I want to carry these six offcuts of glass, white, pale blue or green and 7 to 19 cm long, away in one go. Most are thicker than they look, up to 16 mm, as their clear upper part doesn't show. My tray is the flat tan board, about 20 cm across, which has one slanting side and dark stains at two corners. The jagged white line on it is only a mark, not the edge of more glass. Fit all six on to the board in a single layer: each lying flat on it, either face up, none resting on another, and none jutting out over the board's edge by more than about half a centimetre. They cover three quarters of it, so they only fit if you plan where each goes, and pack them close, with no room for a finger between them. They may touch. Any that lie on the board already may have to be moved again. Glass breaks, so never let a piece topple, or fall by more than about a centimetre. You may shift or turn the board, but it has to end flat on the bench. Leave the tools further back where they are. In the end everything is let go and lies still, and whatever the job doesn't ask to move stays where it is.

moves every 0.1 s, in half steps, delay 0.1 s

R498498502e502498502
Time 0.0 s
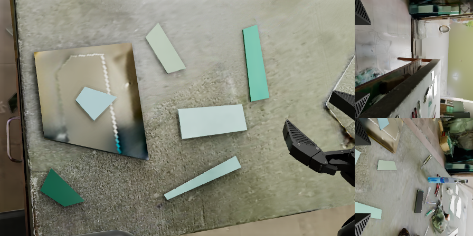C568 R606654293459557571587500550108e602669194 L426695349502530595600499499108e434687203

R492496511501494496500e511496506
R479492524502486489500e523490515
R469488535502480486500e534484525
R459486545503472483500e544478533
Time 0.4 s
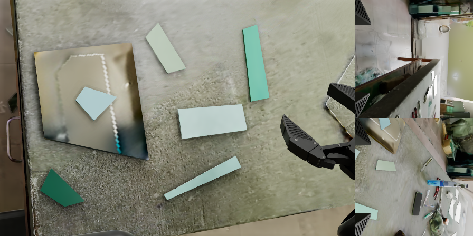C568 R603652297457559568582494557108e606666197 L426695349502530595600499499108e434687203

R445484551505466479500e549472539
R434484553504464477500e554464546
R419486553506458475500e559454551
R411492551506454473500e560444557
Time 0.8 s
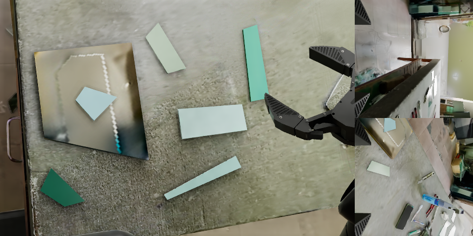C568 R589649308450564558561479576108e617659206 L426695349502530595600499499108e434687203

R402502544503452471500e559434563
R394510535503450469500e557424568
R390522522501450469500e552416571
R392536509497450470500e544406572
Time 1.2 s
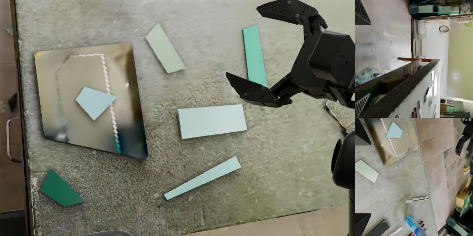C568 R567650316447574542525467591108e628644219 L426695349502530595600499499108e434687203

R400550494494450473500e536398571
R412562482492452473500e527392569
R428572469490458473500e517386566
R449580460486462474500e506382564
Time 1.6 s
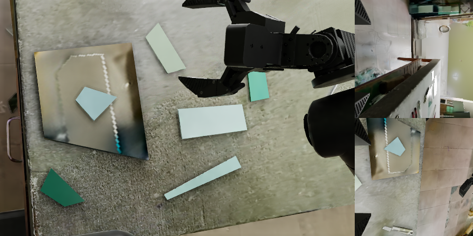C568 R547661313451585521487469594108e633622233 L426695349502530595600499499108e434687203

R470586452482468475500e493378560
R496586452482476475500e482378553
R516586449480480475500e471380547
R542576459482488477500e464382538
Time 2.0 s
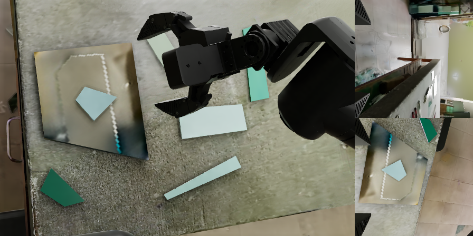C568 R543679302464593500464486592108e630598244 L426695349502530595600499499108e434687203

R557564466484496478500e454388532
R572554472486504476500e447394525
R582540483490508477500e440400520
R588528492495510479500e437408514
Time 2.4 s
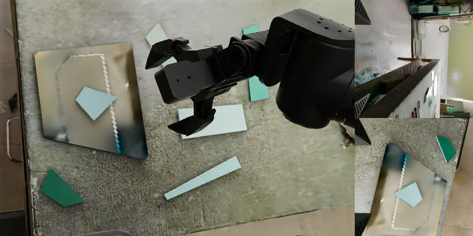C568 R555690296477597491463500593108e620576250 L426695349502530595600499499108e434687203

R596516503497514478500e436416508
R595504509501516480500e436426504
R592494516505516481500e439434500
R584486519505516483500e443444497
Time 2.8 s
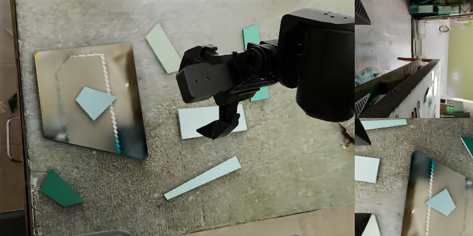C568 R573692297489599493473504596108e608560252 L426695349502530595600499499108e434687203

R576480522508516485500e447454496
R566478522508512487500e455462495
R553480518507510491500e463472496
R539484516507508493500e473480496
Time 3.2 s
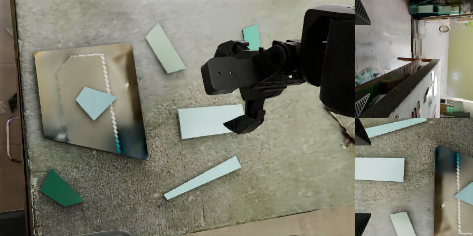C568 R586688301497600498483501598108e599552251 L426695349502530595600499499108e434687203

R524488510505504495500e483488497
R509494505e493494497
R504498501
R500498502
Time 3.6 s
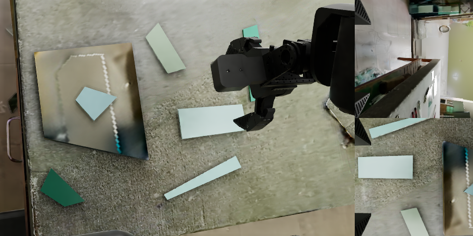C568 R589687302499600500484500599108e596551251 L426695349502530595600499499108e434687203

hold
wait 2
R507516495500500500470
R514536488500500500470
R529564469498502498475
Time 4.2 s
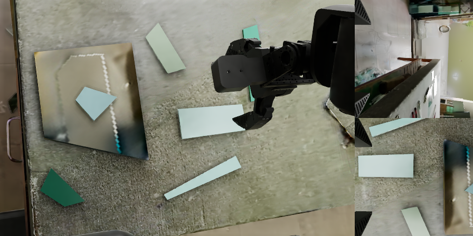C568 R590689302499600502484498599089e598552252 L426695349502530595600499499108e434687203

R540580457496500499488
R532572458
R524554470
R512528486
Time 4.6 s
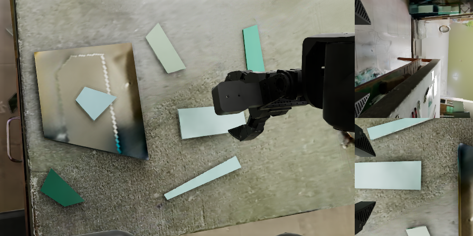C568 R596702296500600501484499599078e602558257 L426695349502530595600499499108e434687203

R507512491
R504504497
R502502498
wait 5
R502514500
R502526500
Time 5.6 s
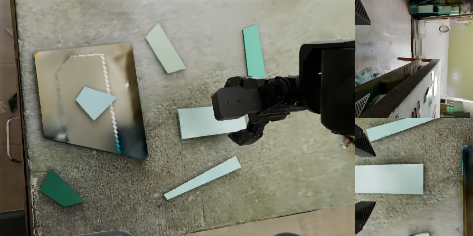C568 R597705295500600500484500599078e603561259 L426695349502530595600499499108e434687203

R498532500
R496534501
R498526500
R498518500
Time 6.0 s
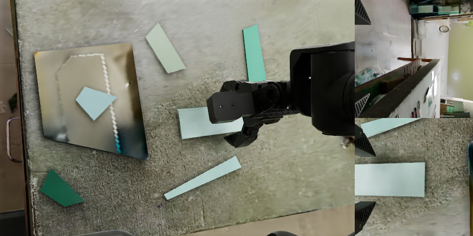C568 R597711295500600499484501599078e604565261 L426695349502530595600499499108e434687203

R497508505502500502474
R496502503502500502474
R498498502500500500480
R498498500500500500492
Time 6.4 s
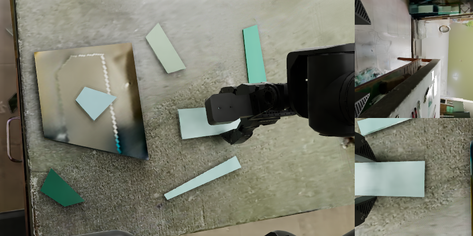C568 R597712295500600500484500599061e605566262 L426695349502530595600499499108e434687203

R498498500500500500492
R498498502500500500491
R498486502
R498474502
R496456503
R494442503
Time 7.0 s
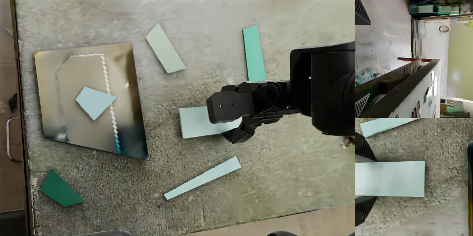C568 R596706295500600499484500599061e602561259 L426695349502530595600499499108e434687203

R470438515
R447440523
R408456533502494502490
R385472541502492500490
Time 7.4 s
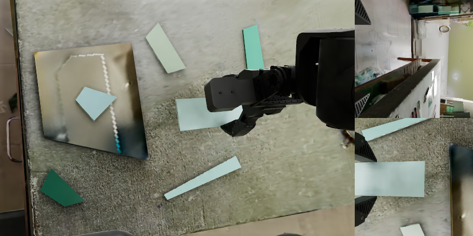C568 R586696299500600500485500599061e596556258 L426695349502530595600499499108e434687203

R371490541500492500490
R369500539500492500490
R369502541500492500490
R367502544500492500490
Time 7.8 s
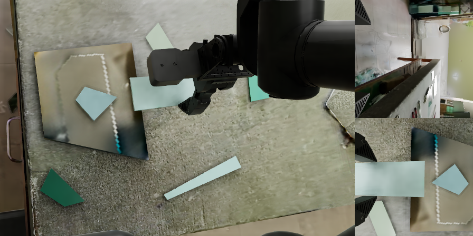C568 R560695308500600501481499598061e583556266 L426695349502530595600499499108e434687203

R367510544500492500490
R367516542500492500490
R380526535498494500490e445550551
R392532532498494500490e461558549
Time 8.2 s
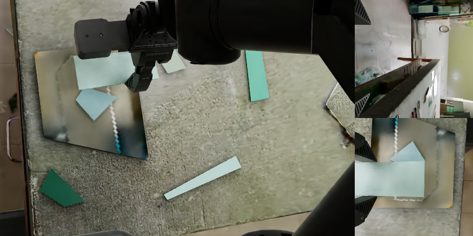C568 R535697317501600501477499597061e568561275 L426695349502530595600499499108e434687203

R420530519
R449522510
R481512505e502522514
R492504501e513512508
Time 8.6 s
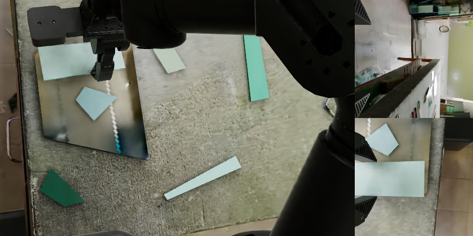C568 R524702320501600500476500597061e563568281 L426695349502530595600499499108e434687203

R494502499
hold
hold
hold
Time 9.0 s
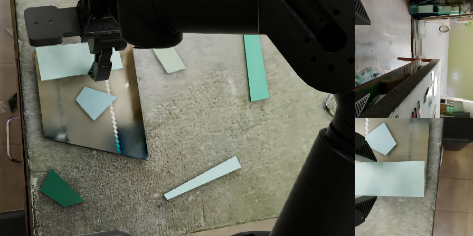C568 R523702320500600500476500597061e564569282 L426695349502530595600499499108e434687203

hold
R498506502
R494510503
R496518501
R496522501e523530515
R498522500e529534516
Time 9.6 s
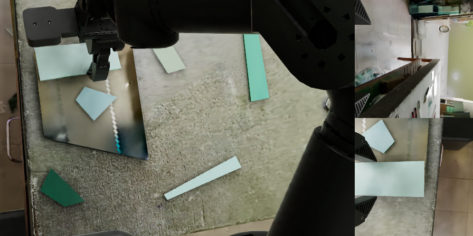C568 R523705320501600500476500597061e564572283 L426695349502530595600499499108e434687203

R493522497
R498514498
R500508500
R500504502502500502514
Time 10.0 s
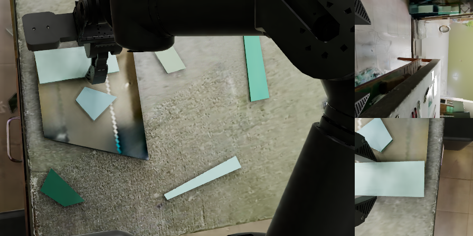C568 R523708320500600500476500597061e567576285 L426695349502530595600499499108e434687203

R500502500502500502506e519512505
Re519512503
R495502497
R497500496
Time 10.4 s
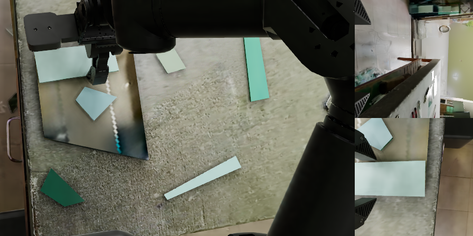C568 R523708320499600501476499597067e569577286 L426695349502530595600499499108e434687203

hold
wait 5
R500490502
R500482502
R500466498500496500500
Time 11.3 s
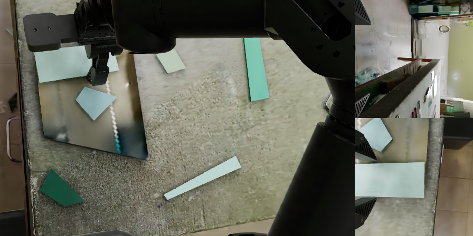C568 R523707320499600500476499597067e569576285 L426695349502530595600499499108e434687203

R501454492500492500500
R501450480500476500509
R504452463500460500509e534464472
R511476445502446500507e539472476
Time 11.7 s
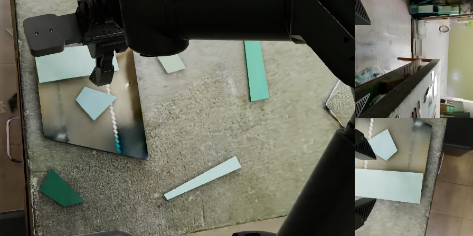C568 R523697315500600500459500591073e573570281 L426695349502530595600499499108e434687203

R509496432500438502500
R513516429498442498500
R515526441500448498500
R511526458498464498500
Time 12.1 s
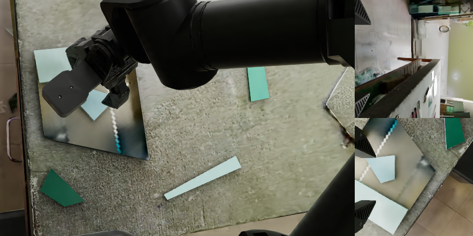C568 R524699302499600501424499565075e577567278 L426695349502530595600499499108e434687203

R510522472498480498500
R506514487500492500500
R505508493
R502504500
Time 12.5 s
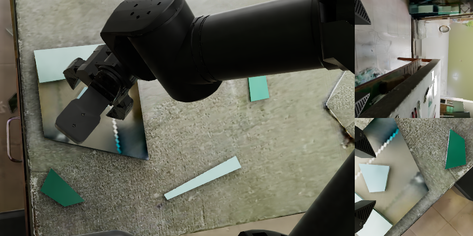C568 R525701299499600500419499558075e577567279 L426695349502530595600499499108e434687203

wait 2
R502512500
R502520502
R504526499
R502530500
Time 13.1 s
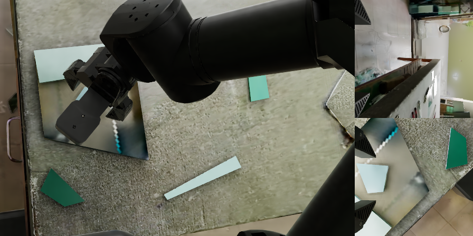C568 R525704299499600500419499559075e576569280 L426695349502530595600499499108e434687203

R502524500
R502516500
R502506500500500498474
R502502500500500498474
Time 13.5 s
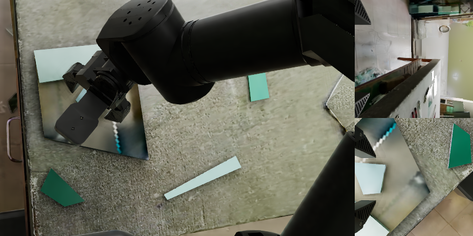C568 R525708299499600500419500559069e575571281 L426695349502530595600499499108e434687203

R500500500500500500480
R500500500500500500492
R500500500500500500492
R500500500500500500492
R500496500
R500490500
R500480500500498500490
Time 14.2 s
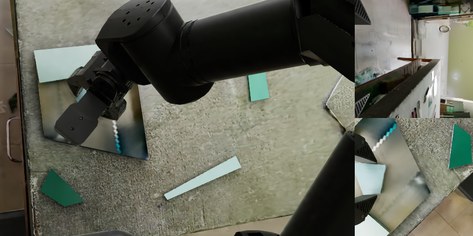C568 R525707299500600500419500559058e575571281 L426695349502530595600499499108e434687203

R502472502500496500490
R508470509500482500490
R512472514500470500490
R522482525502456500490
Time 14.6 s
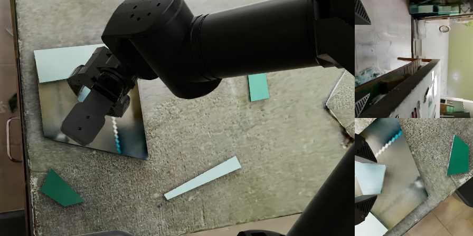C568 R526702299500600499412500547058e577568279 L426695349502530595600499499108e434687203

R527490530502442500490
R531498529500446500490
R527502528500452500490
R519504519500466500490
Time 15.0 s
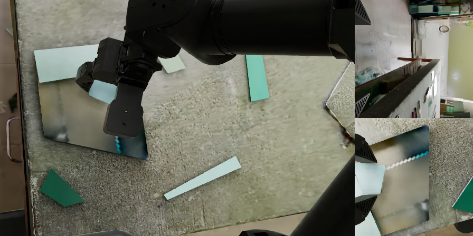C568 R531701304500600499400500507058e580569279 L426695349502530595600499499108e434687203

R512504512500480500490
R505502505500492500490
hold
hold
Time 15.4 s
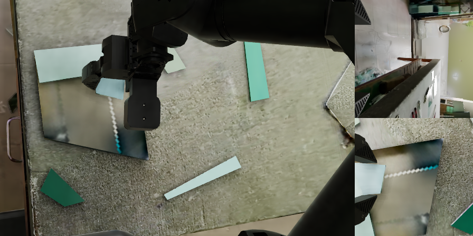C568 R533701305500600500400500499058e580570280 L426695349502530595600499499108e434687203

hold
R502506500
R502512500
R502520500
R502524500
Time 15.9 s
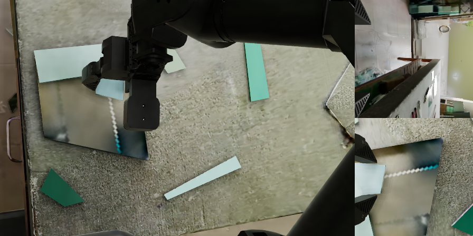C568 R533704305499600500400499499058e579571281 L426695349502530595600499499108e434687203

R502522500
R500522500
R500516500
R500510498
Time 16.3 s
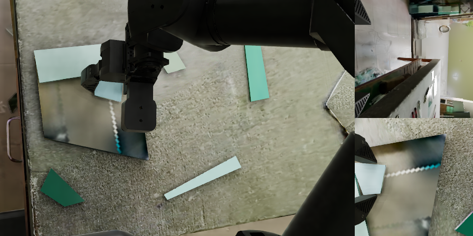C568 R533707305500600499400500499058e578573282 L426695349502530595600499499108e434687203

R500504500500498500514
R500500500500498500506
hold
hold
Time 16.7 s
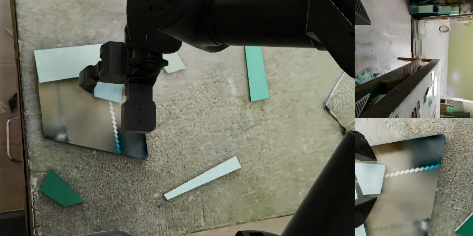C568 R533708305500600499400500499064e578574282 L426695349502530595600499499108e434687203

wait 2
R500492502
R500482502
R497466494502496500500
R494456487502494500500
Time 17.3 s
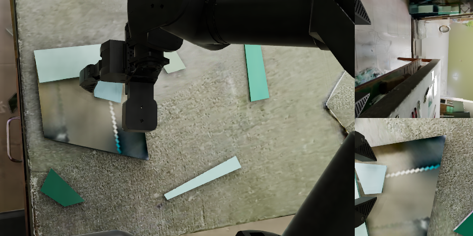C568 R533704305500600500400500497063e579571280 L426695349502530595600499499108e434687203

R481452456506478501493
R469454432511464502493
R455466398511450504495
R446478381513440506500
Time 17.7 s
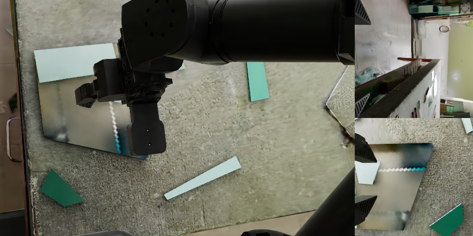C568 R527696292498600506404500473057e577564276 L426695349502530595600499499108e434687203

R444496367513436506500
R446512365513436508500
R453526374509442507500
R461536385505448505500
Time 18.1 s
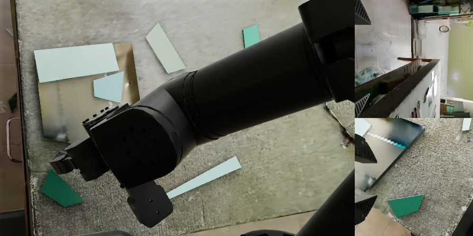C568 R516698267488598514425500434057e571562276 L426695349502530595600499499108e434687203

R475532419503464506500e479560546
R489526443500480502500e507566543
R491514467496494503500
R495504485
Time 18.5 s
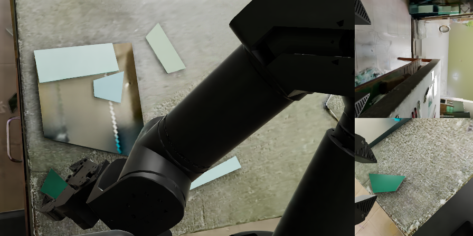C568 R513703256483598513438500422057e566569282 L426695349502530595600499499108e434687203

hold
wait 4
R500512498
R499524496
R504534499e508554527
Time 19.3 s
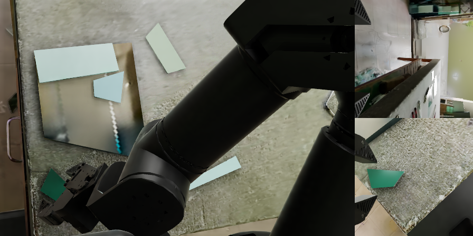C568 R512706255482598513439500421057e566575284 L426695349502530595600499499108e434687203

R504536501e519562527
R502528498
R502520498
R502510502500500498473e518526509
